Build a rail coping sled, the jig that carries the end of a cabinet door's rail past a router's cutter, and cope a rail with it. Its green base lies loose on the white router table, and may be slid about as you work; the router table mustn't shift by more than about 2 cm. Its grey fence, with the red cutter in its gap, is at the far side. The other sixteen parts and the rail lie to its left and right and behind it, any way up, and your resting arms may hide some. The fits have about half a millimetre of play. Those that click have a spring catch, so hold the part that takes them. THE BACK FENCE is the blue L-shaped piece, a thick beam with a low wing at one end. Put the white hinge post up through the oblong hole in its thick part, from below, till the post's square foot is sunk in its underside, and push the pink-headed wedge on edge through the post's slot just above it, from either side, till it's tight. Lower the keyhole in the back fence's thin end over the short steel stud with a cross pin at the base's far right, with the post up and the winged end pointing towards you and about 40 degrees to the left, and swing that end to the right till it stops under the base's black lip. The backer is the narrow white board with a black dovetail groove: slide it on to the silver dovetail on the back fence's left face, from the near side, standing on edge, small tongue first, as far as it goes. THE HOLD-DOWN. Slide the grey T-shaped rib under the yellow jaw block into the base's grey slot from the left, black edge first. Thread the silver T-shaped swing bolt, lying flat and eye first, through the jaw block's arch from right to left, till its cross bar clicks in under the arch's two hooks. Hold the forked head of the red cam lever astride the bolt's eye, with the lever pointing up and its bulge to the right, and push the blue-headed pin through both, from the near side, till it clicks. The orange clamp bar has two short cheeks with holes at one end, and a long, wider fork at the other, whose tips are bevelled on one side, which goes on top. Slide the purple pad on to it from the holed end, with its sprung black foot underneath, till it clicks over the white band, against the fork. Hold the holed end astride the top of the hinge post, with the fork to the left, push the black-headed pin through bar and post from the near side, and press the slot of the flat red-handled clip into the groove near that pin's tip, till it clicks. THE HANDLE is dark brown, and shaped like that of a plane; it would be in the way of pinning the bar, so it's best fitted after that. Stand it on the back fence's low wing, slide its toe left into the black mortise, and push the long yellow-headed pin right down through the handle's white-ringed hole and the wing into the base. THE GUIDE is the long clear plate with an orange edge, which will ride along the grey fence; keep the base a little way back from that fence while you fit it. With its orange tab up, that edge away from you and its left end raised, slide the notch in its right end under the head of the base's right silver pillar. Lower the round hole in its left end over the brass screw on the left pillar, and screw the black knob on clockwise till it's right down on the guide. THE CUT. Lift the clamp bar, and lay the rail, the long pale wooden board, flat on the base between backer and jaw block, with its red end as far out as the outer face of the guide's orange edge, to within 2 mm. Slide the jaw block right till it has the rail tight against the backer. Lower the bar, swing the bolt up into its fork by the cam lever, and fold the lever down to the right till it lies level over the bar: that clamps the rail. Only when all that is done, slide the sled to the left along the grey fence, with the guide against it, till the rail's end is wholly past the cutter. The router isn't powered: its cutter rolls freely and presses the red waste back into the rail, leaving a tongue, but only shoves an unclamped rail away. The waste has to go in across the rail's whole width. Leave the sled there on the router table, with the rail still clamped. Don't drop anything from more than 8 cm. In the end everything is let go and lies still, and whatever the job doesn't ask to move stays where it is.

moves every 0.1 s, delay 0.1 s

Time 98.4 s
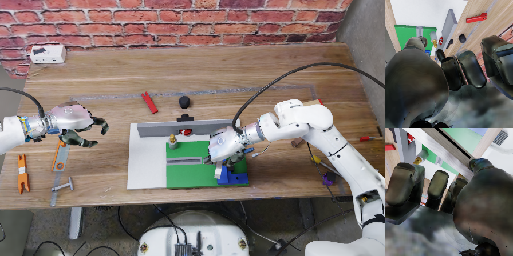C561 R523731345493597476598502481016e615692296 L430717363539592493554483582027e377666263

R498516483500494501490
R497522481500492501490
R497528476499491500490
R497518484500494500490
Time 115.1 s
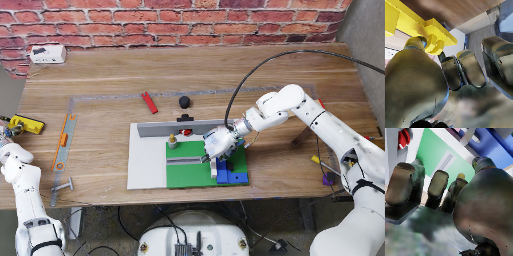C561 R521755361498597476600503503025e605678316 L329769408506570571403488520029e406709286

L500481500
L500481500
L514485495500504500490
L528490490500508500490
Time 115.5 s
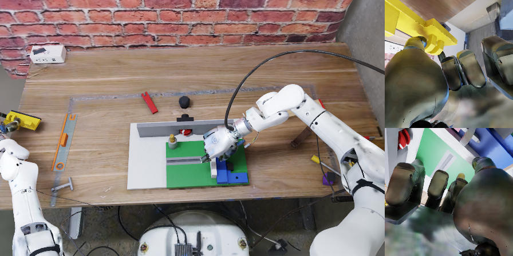C561 R521754361498597476600503503025e605678316 L330762408507570571403488521029e404710281

L534496487500509500490
L534498485499509501490
L534497485499509501490
L534497486499509500490
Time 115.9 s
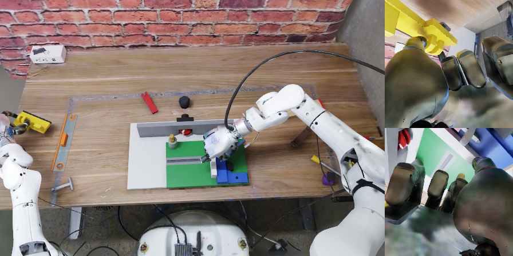C561 R521754361498597476600503503025e605678316 L343759404516570569406489533029e404715269

L533498486499509500490
L533498486500510500490
L534499487500510500490
L534500487499509501490
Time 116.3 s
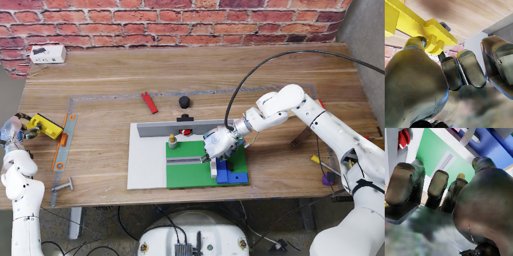C561 R521754361498597476600503503025e605678316 L357757400525570566411489545029e403716259

L535500487499509501490e493497478
L535499487499510500490e493496479
L535501486499510501490
L536501486500509500490
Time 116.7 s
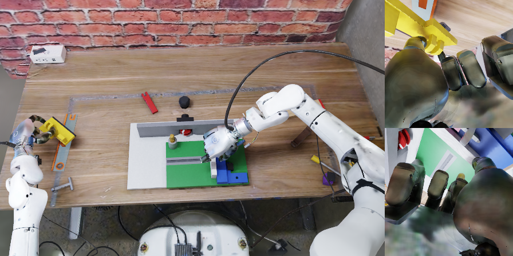C561 R521754361498597476600503503025e605678316 L371757395533571562418490556029e401716251

L535501487500509500490
L535501487499510500490
L535501487499510500490
L534500487500509500490
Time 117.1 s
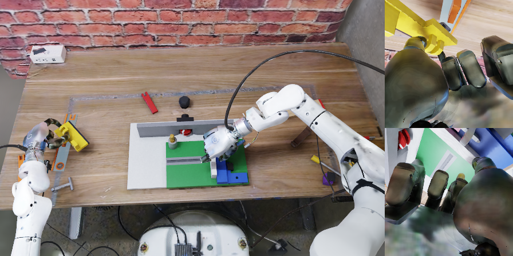C561 R521754361498597476600503503025e605678316 L385757391541572556426490567029e401715244

L535502487500509500490
L536503487499510500490
L536503487499510500490e494494491
L536502487499509500490
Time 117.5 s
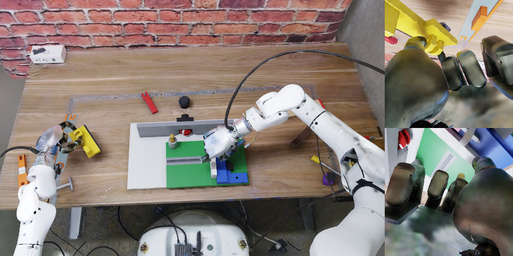C561 R521754361498597476600503503025e605678316 L399757387548572550435490576029e401714240

L536503487499510500490
L537503487499510500490
L536504487500509500490
L537504487500510500490
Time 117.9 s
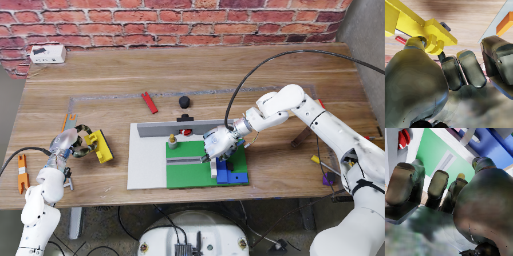C561 R521754361498597476600503503025e605678316 L413758382554572543445491583029e399712237

L536504487499510500490
L535504487499510500490
L536504487500510500490
L536505487499509500490
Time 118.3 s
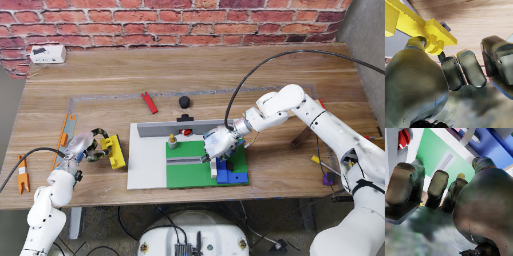C561 R521754361498597476600503503025e605678316 L427759378560572535457492590029e399712236

L537505487499509500490
L537505487500510500490
L537505487500510500490
L536506488499510500490
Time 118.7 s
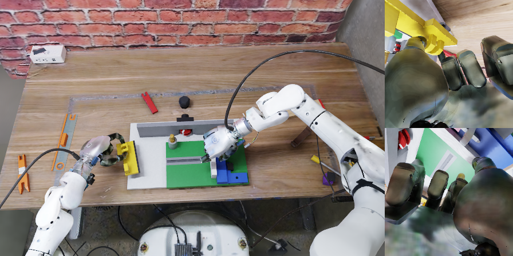C561 R521754361498597476600503503025e605678316 L442761373564572527469492595029e399712236

L536505489499510500490
L533505490500509500490
L522503494500506500490
L518503495500504500490
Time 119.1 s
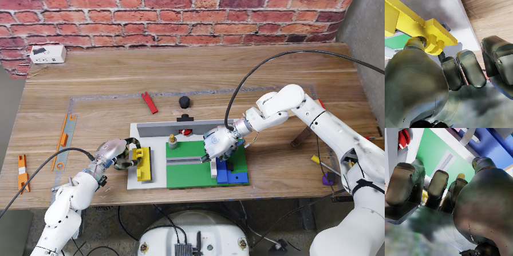C561 R521754361498597476600503503025e605678316 L454763369566573518481494598029e399712238

L517503495500504500490
L518503494500505499490
L515502496500504500490
L511503497500503500490
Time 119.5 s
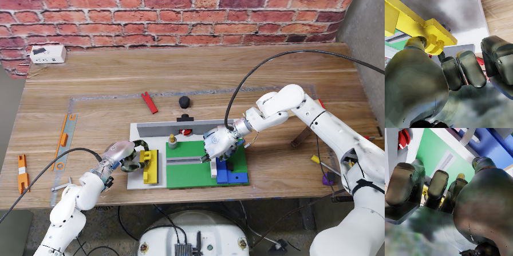C561 R521754361498597476600503503025e605678316 L461764367567572514486494599029e399713239

L509502498
L508502498500502500490
L507502499
L508502498500502500490
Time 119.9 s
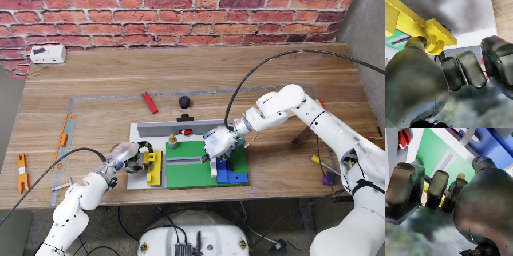C561 R521754361498597476600503503025e605678316 L464765366568573512489494599029e399713240

L508502498e498499504
L505501499
hold
hold
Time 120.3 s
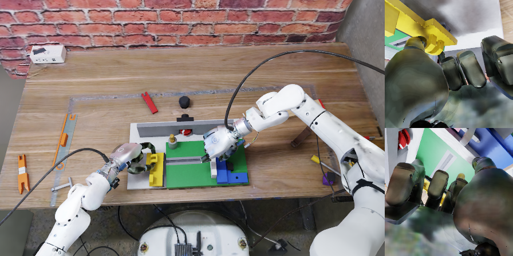C561 R521754361498597476600503503025e605678316 L466766366568573511491494599029e399713241

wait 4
L501501500503498498490
L502502500506496496490
L502505496503497498490
L501506495
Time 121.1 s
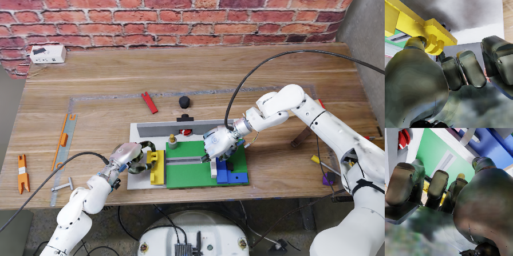C561 R521754361498597476600503503025e605678316 L467765367569570517487489599029e400714240

L500502498
hold
hold
L502502499
L504503499500500499490
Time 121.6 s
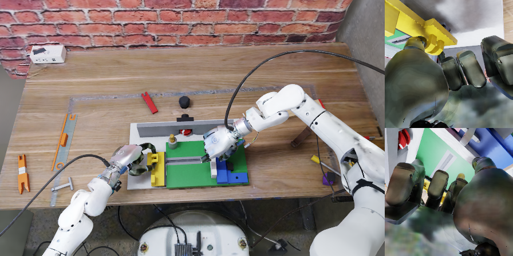C561 R521754361498597476600503503025e605678316 L467766366569570517487489599029e401714239

L505502499
L505501499
L506500500
L507500501
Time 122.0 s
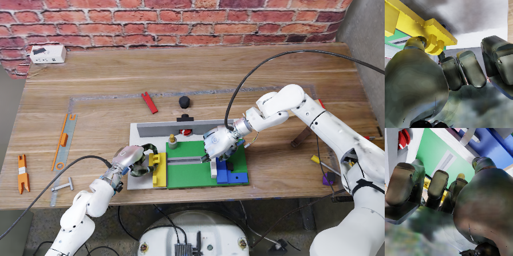C561 R521754361498597476600503503025e605678316 L468767365570570517487489599029e402715238

L507500501
L507500500
L507500500
L507500500
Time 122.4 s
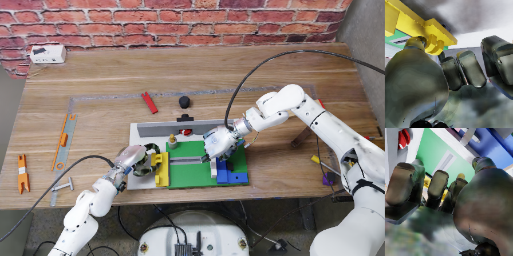C561 R521754361498597476600503503025e605678316 L471767366570570517487489598029e403716239

L507500500
L507500499
L507500499
L507500500498500500490
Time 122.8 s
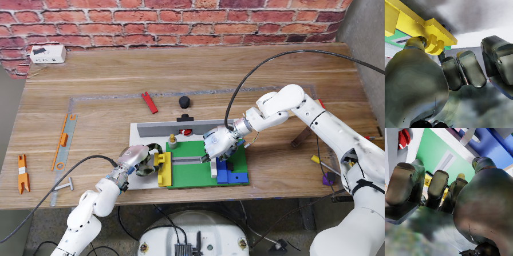C561 R521754361498597476600503503025e605678316 L473767366570570517486489598029e403717239

L507500500
L508499500
L509499498502502500490
L509498497504502500490
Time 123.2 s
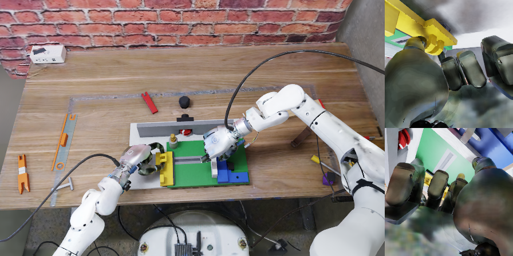C561 R521754361498597476600503503025e605678316 L475767366569570517486490599029e404717240

L506499497503501500490
L504499498
L504500498
L504500498
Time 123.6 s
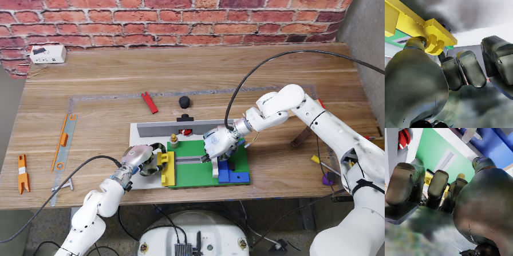C561 R521754361498597476600503503025e605678316 L476766366569570519487487598029e405717239

L503500498
L503500498
L503500498
L503500498
L502500499
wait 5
L500500500500500500518
L500500500500500500518
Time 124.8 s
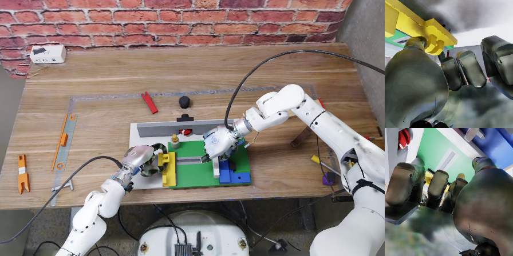C561 R521754361498597476600503503025e605678316 L477766366569570518487487598029e405718239

L500500500500500500514
L497500502
L496501502
L497500502
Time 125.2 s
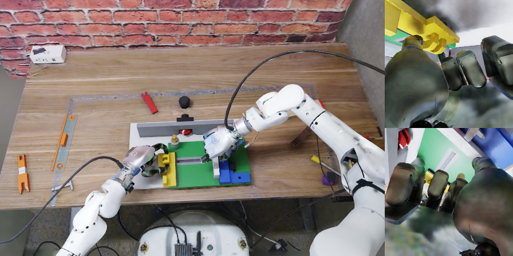C561 R521754361498597476600503503025e605678316 L478766365570570518488486598040e405718239

L498500501
hold
hold
hold
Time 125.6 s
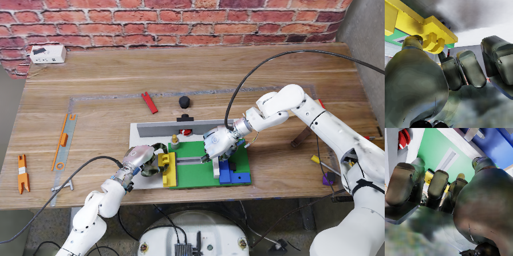C561 R521754361498597476600503503025e605678316 L477766366569570518488486598040e405717239

hold
L498493499
L496486499
L494482499
L494482499
L494483498
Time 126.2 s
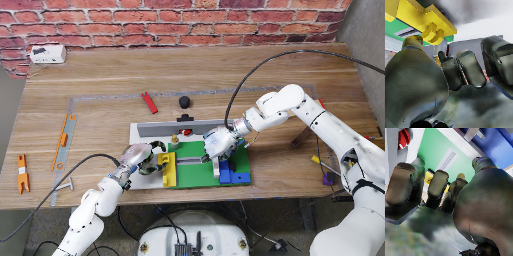C561 R521754361498597476600503503025e605678316 L476761365569570518488487598040e403716238

L494483498
L496494498497498496500
L497503498495496493500
L498510497495496494500
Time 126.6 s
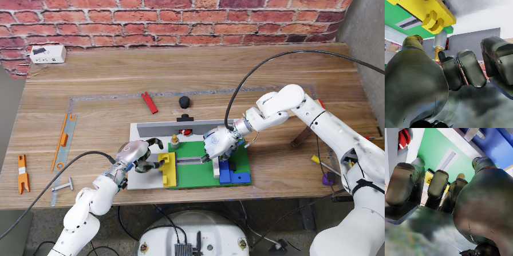C561 R521754361498597476600503503025e605678316 L474756365572567518486489598040e402715237

L498510498495496494460
L499509498495496493460
L498509498495496494491
L498508499496497496500
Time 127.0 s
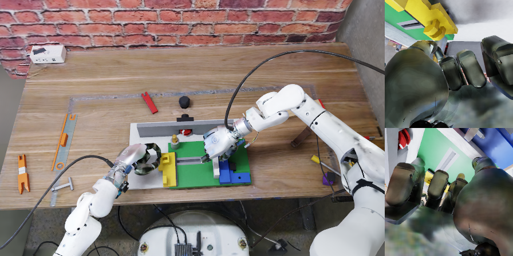C561 R521754361498597476600503503025e605678316 L474759364577561518480497598000e405717235

L499505500498498498500
L500502500
hold
hold
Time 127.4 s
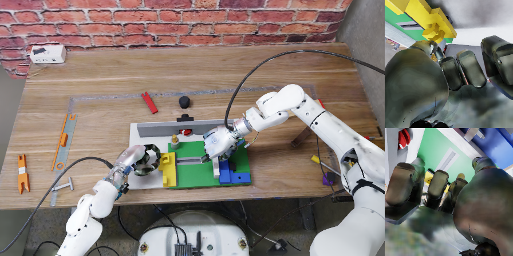C561 R521754361498597476600503503025e605678316 L473760364578560518477500597000e406717234

hold
L500504499
L500507499
L500507499
L501507499
L501507499
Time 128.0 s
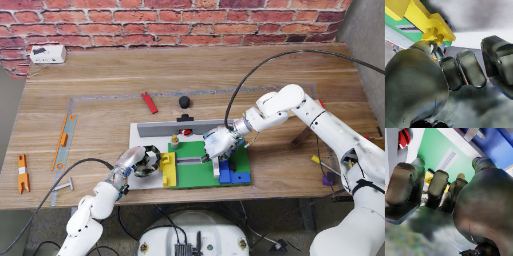C561 R521754361498597476600503503025e605678316 L473762363578560518477500597000e406718234

L500506500
L500505500
L500506501
L501506500
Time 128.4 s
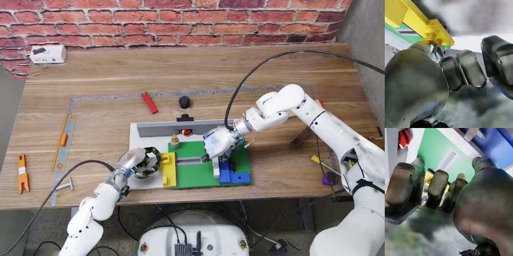C561 R521754361498597476600503503025e605678316 L473765363578560518477501597000e407718234

L501506500
L501506500
L500505501
L502504501500499500500
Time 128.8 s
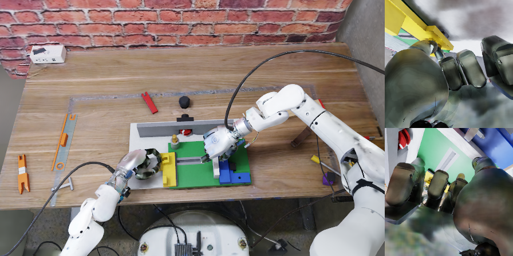C561 R521754361498597476600503503025e605678316 L473767363578560518477501597000e407718234

L505504501
L507503500
L507501500
L506500501
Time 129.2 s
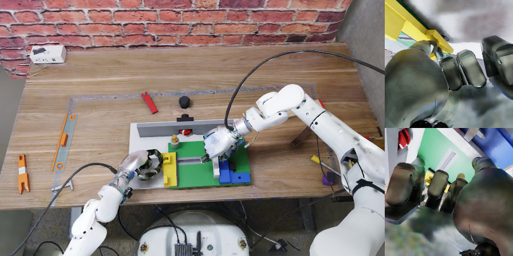C561 R521754361498597476600503503025e605678316 L475769363578560519476501597000e408719234

L506499501
L504498501
L502499500
L501499501
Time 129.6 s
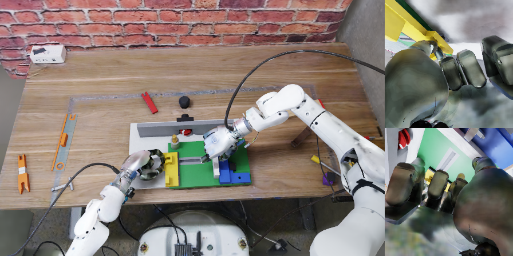C561 R521754361498597476600503503025e605678316 L476769363578560519476501597000e409720235

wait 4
L497494500
L494488500
L495483500
L497481500
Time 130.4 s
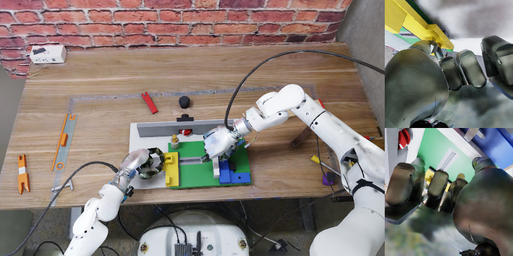C561 R521754361498597476600503503025e605678316 L476766363578559519476501597000e408719234

L499479499
L499478499
L484489497499500504525
L469499495498499508525
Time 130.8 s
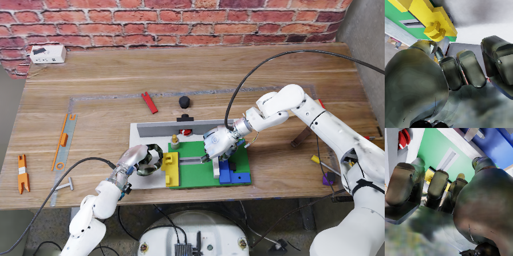C561 R521754361498597476600503503025e605678316 L475758363578560518476501597004e406717233

L460505495497498511514
L475502496498499508500
L475502496499499507500
L469503494498499509500
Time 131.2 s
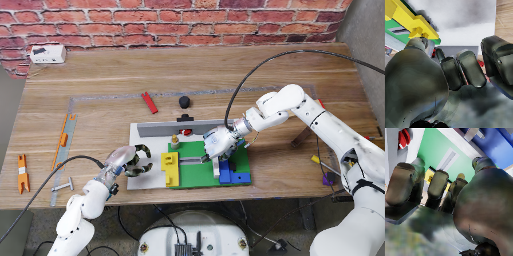C561 R521754361498597476600503503025e605678316 L463759361570569518475501597021e401713231

L461505494497499511500
L475502496498499507500
L475502496498499507500
L470503494497499509500
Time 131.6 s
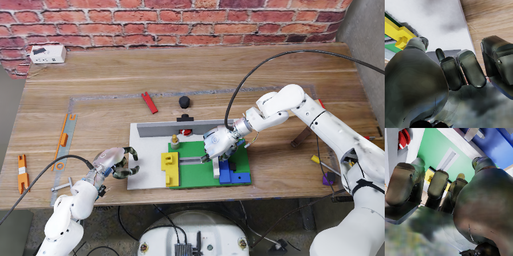C561 R521754361498597476600503503025e605678316 L452760359562577516473502596022e397708229

L462504495497499511500
L475502496499500507500
L475502496499499507500
L468504494497499509500
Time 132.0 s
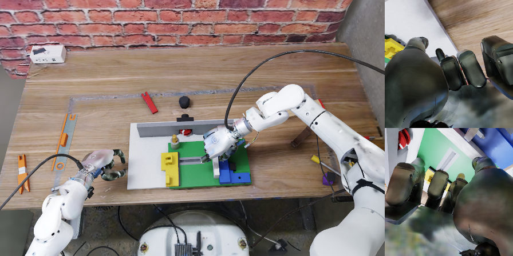C561 R521754361498597476600503503025e605678316 L441761357552584514472501596022e393703228

L462504494497499511500e487481498
L475502496498499507500
L474504495498499507500
L468505494497499509500
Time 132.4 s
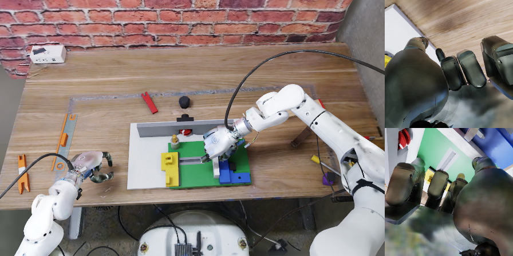C561 R521754361498597476600503503025e605678316 L429762355542590512470501595022e390698227

L462504494497498511500
L475502496498499507500
L476503496498499507500
L469504494497499509500
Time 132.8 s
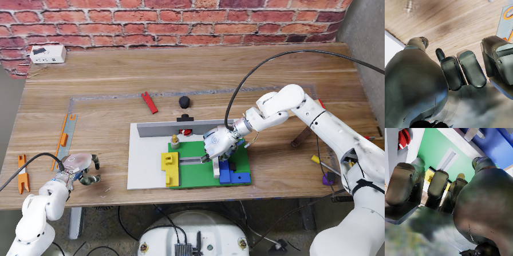C561 R521754361498597476600503503025e605678316 L418763353532594509469501595022e388694226

L462505494497499511500
L474503496498499507500
L476503495498499507500
L469504494497499509500
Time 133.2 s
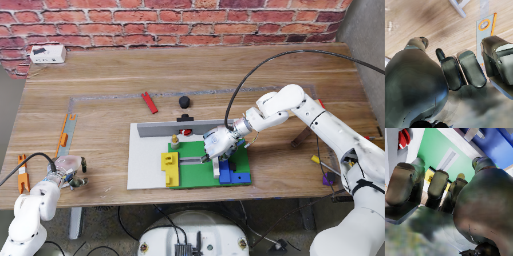C561 R521754361498597476600503503025e605678316 L406765350520598506467501594022e386691225

L464504494497498510500
L475503496498499507500
L481503496498500505500
L481502496498500505500
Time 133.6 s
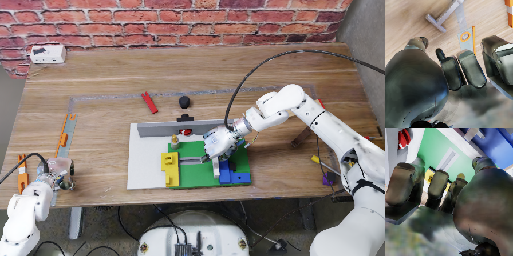C561 R521754361498597476600503503025e605678316 L396766348509599503466500594022e385688225

L481502497498499505500
L485502497498499505500
L488502498499500504500
L490501498499500503500
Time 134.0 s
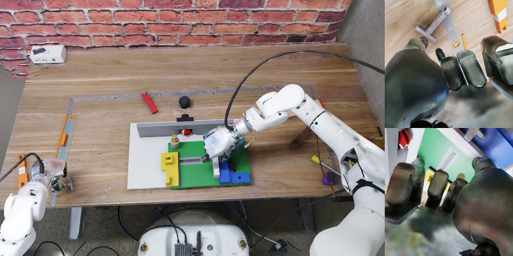C561 R521754361498597476600503503025e605678316 L389767347503600501465500594022e384686226

L491501498
L492500499499500502500
L491501499499500503500
L492501499
